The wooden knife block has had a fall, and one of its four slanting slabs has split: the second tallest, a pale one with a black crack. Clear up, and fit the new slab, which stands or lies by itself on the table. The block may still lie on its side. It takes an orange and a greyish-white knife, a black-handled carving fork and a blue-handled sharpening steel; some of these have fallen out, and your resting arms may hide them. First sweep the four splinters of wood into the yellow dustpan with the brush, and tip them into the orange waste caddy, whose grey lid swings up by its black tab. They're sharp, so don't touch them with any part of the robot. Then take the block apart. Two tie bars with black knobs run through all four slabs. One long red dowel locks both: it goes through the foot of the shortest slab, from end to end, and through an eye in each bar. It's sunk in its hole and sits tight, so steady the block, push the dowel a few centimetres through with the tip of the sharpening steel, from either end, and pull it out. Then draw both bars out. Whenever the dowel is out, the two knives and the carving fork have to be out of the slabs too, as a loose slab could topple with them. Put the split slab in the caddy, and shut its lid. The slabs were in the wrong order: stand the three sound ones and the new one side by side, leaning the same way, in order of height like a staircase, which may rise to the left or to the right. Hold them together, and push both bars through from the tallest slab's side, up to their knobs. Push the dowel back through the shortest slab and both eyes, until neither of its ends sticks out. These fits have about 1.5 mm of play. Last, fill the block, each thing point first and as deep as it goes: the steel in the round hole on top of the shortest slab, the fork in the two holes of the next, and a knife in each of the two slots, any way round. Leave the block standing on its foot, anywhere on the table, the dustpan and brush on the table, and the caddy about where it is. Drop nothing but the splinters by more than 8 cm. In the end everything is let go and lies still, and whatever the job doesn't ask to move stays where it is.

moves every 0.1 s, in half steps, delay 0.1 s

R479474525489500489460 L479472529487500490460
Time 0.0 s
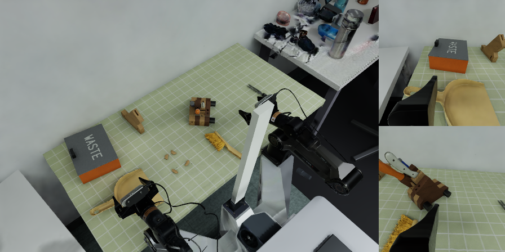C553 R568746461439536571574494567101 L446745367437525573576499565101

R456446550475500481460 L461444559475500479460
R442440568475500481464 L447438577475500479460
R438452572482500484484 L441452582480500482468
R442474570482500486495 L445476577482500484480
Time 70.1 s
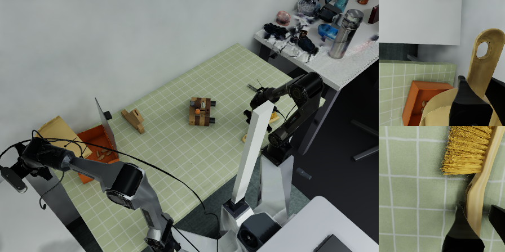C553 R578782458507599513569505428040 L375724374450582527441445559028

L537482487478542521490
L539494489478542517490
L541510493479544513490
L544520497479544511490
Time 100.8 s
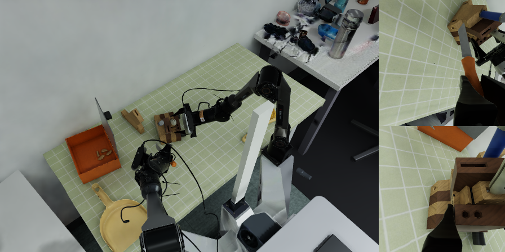C553 R489764454419557513473444578064 L480753400515571568542433561022

L474542481508520551490
L474538485508522551490
L478534487508524549490
L483530490510526549490
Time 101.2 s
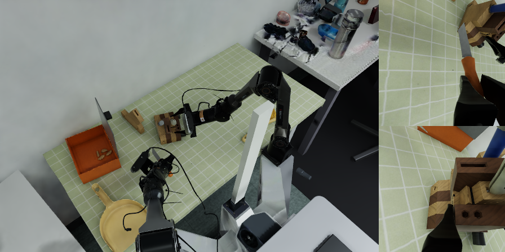C553 R489764454419557513473444578064 L475761396503573568567448553022

L485526492510528549490
L491524495512530547490
L496522498512532545490
L506520503511534543490
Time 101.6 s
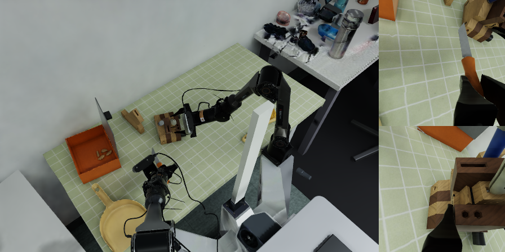C553 R489764454419557513473444578064 L473764395497570571584462540022

L513520505511536541490
L521518508511538537490
L527514509511540537490
L537512510512542533490
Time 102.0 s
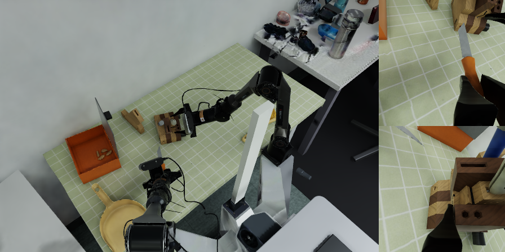C553 R489764454419557513473444578064 L475767396498566575596479521022

L544512511514544531490
L556510511513546525490
L566508514513548521490
L578508515512550515490
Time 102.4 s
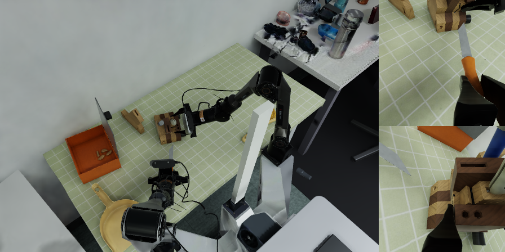C553 R489764454419557513473444578064 L483769399506563577600495496022

L586510514512550513490
L592510513511546507490
L594508515510542503490
L583504516510536501490
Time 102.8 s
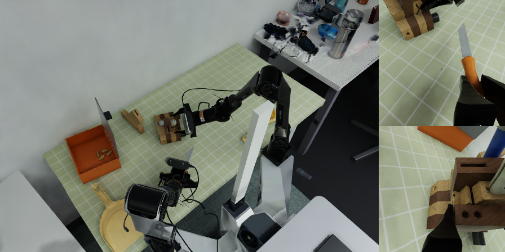C553 R489764454419557513473444578064 L496773401522563574595502470022

L581510520506530497490
L579514521502526496490
L573516521499520494490
L564512516499516494490
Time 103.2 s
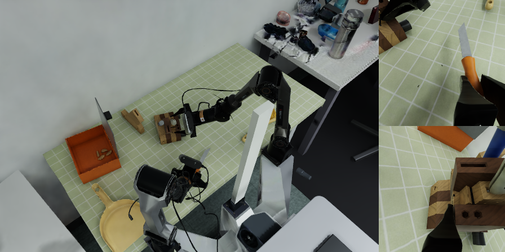C553 R489764454419557513473444578064 L510776404535563569588502453022

L542506511502510496490
L527512507503506496490
L517516504503504496490
L513518505503502496490
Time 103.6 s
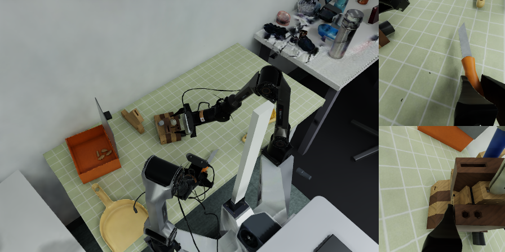C553 R489764454419557513473444578064 L515779406538564567586501450022

L511514505503502496490
L510512503
L510504503504502498490
L508502503506502497490
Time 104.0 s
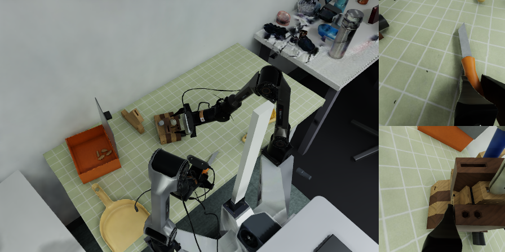C553 R489764454419557513473444578064 L516783406539564566586501449022

L506504503506502497490
L506508503506502497490
L504506502
hold
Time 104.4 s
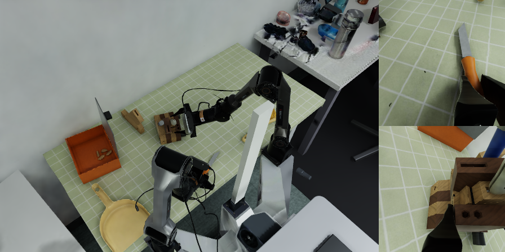C553 R489764454419557513473444578064 L516785406540563567586501449022

hold
L500502496
L499502494
L499502494
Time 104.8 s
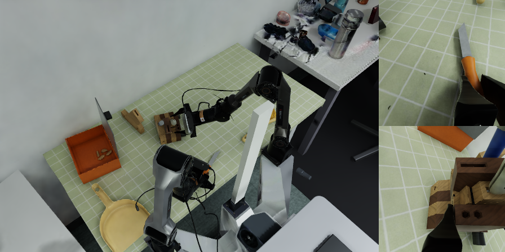C553 R489764454419557513473444578064 L517784407540562568586501449022

L499502494
L499502494
L499504494
L499502494
L499502494
L499504494
L499504494
L499502494
L499504494498500500516
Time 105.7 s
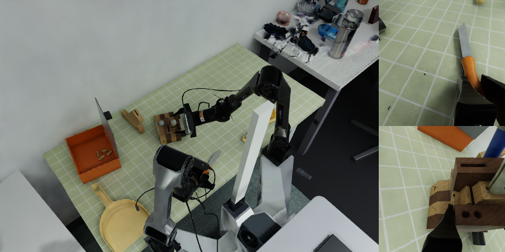C553 R489764454419557513473444578064 L517784407540561568586501449022

L499504494498500500516
L499502494498500500511
L499502494
L499500494
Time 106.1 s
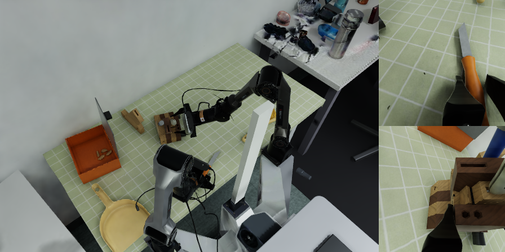C553 R489764454419557513473444578064 L517785407540562568586501449036

L500500496
L500500496
L500500496
L500500496
L500500496
L500500496
L500500496
L500500496
L500500496
L500500496
L500500496
L500500496
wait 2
L489482479
L479466462
L469436461507496495500
L464420468513492490500
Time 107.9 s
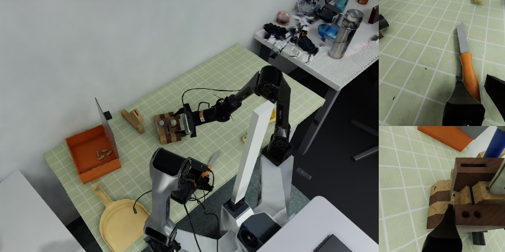C553 R489764454419557513473444578064 L515782403540562568586501449037

L453416492514478486500
L443422511512466482500
L436436524506458479500
L433448528499452478500
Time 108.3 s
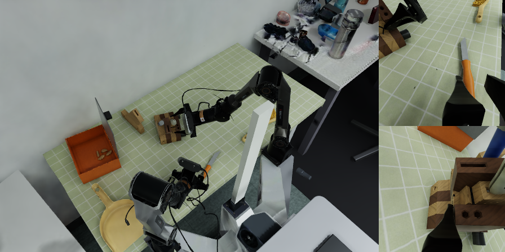C553 R489764454419557513473444578064 L508769401536554576590499457037

L435458528495452476500
L437460528493452475500
L441460527492454471500
L445462525492456471500
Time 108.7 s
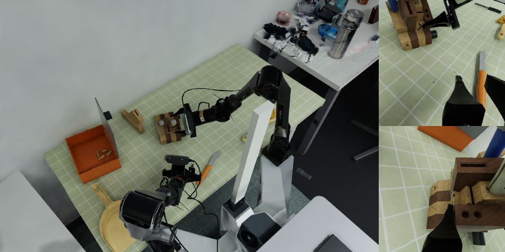C553 R489764454419557513473444578064 L497764404522554581597487481037

L450466522492458469500
L454468520490458469500
L458468519490458465500
L462468517490460465500
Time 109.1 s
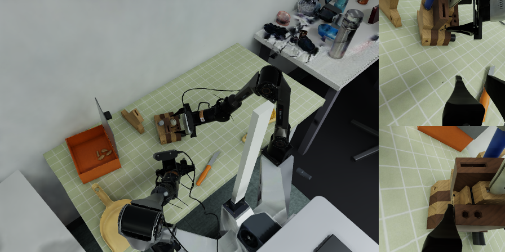C553 R489764454419557513473444578064 L489761406512556582596472505037

L467468514489464463500
L471468514489466463500
L476468515489466461500
L480466515489466459500
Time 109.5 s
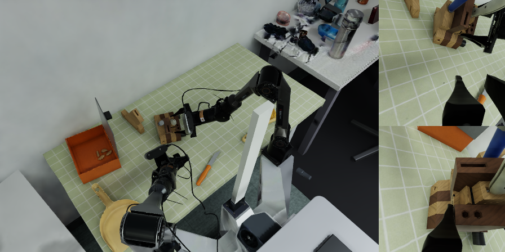C553 R489764454419557513473444578064 L484758407507561579586457526037

L484464514489468459500
L488462514491470459500
L492462515491472457500
L496460517491472457500
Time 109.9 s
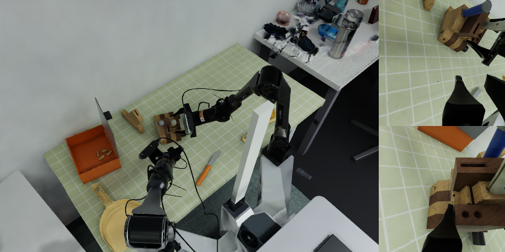C553 R489764454419557513473444578064 L482755408507566575570443544037

L500458520490474455500
L501460522490476455500
L503460526488478455500
L505462528488480453500
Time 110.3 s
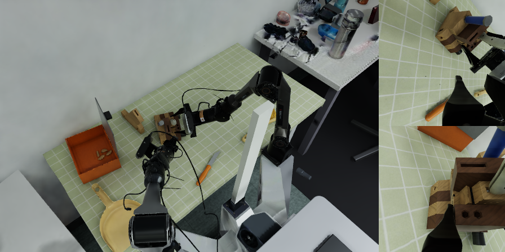C553 R489764454419557513473444578064 L482749410512568572548432556037

L508460531488482451500
L508460533488484451500
L507458537488486451500
L507458539488486451500
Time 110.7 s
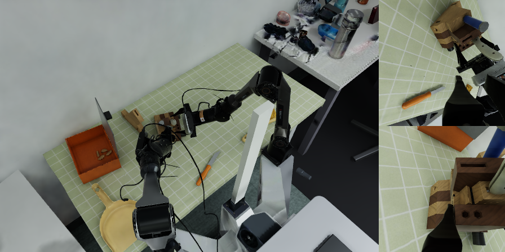C553 R489764454419557513473444578064 L484744415522569569525427564037

L504462546488488449500
L502464550488488449500
L495474557486490449500
L491482560484492454500
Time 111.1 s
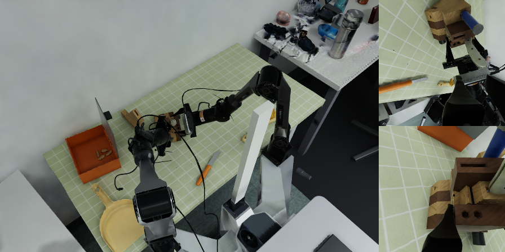C553 R489764454419557513473444578064 L484740422535567566501430571037

L493488543488494467500
L496502533491496475500
L495510527492498483500
L491514527492498485500
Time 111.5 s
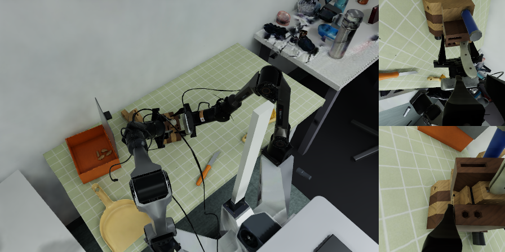C553 R489764454419557513473444578064 L484740429544565562486436576037

L491510525495498489500
L494506521497498488500
L496502519497498490500
L496502517497500490500
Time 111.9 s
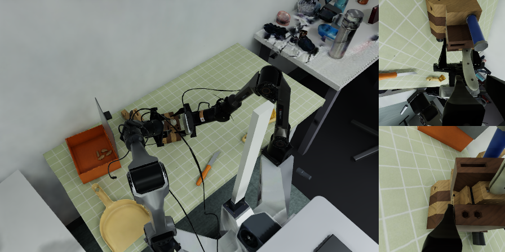C553 R489764454419557513473444578064 L483744432546566560483441579037

L494502517497500490500
L494502517497498490500
L495498513499498492500
L497494508499498494500
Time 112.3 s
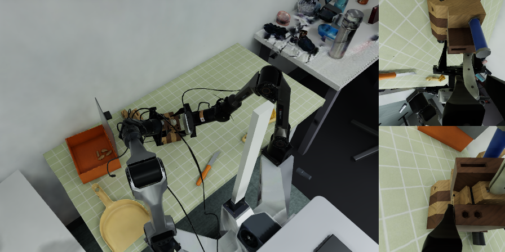C553 R489764454419557513473444578064 L482746433548566558481443580037

L499490506
L499490506
L499490506
L498490504
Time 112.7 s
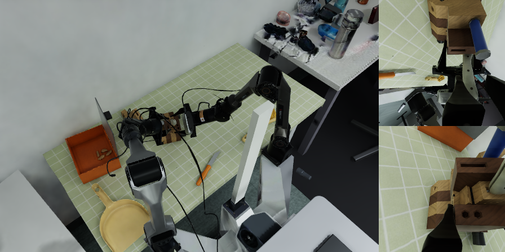C553 R489764454419557513473444578064 L482746434549566558480444580037

L498490504
L500492504
L498492504
L498492504
L498492504
L498492504
L498492504
L500492504
L500494502
L500496502
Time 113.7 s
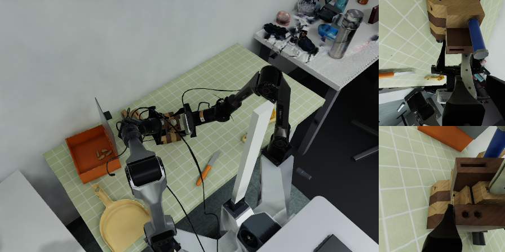C553 R489764454419557513473444578064 L482745434549565558480444580037

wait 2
L507508511
L512516519
L513520523
L511516521
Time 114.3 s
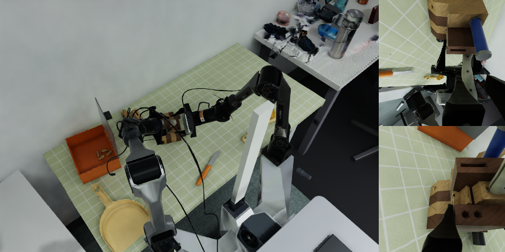C553 R489764454419557513473444578064 L483747435550565557478445581037

L508514519
L508512517
L510510517
L512510515
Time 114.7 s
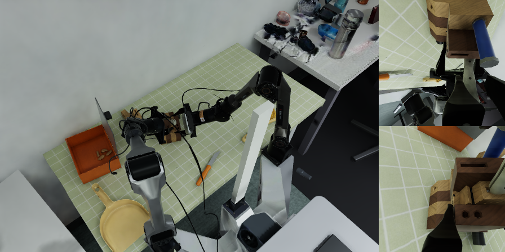C553 R489764454419557513473444578064 L484749438550565558478446581037

L512510515
L510508515
L505506511
L503502508
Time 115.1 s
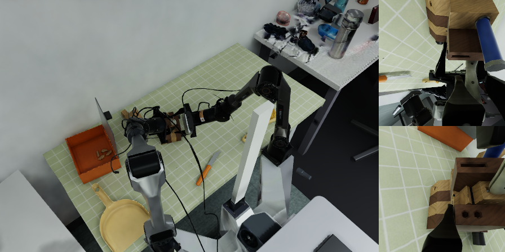C553 R489764454419557513473444578064 L486751440550565558478445581037

L502500504
L502500504
L502498504
L502500504
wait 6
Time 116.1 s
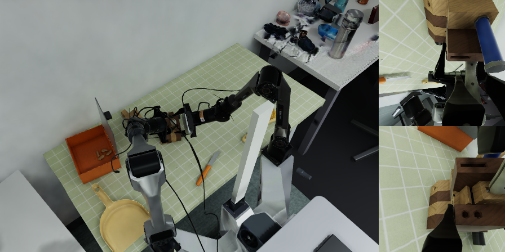C553 R489764454419557513473444578064 L486751440549565558478445580037

hold
hold
L500500500500498500473
L500500500500498500473
